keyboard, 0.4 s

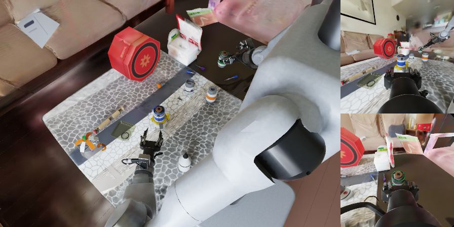R 324 900 1043, -44 63 64, 82 -1 57, 56. L -73 894 540, 12 20 97, 99 1 -12, 58. Camera 992, 0 82 58, 100 0 0

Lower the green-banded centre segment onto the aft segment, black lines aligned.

R> a60 r32 s83 i3 q30 x41 L> d5 l1
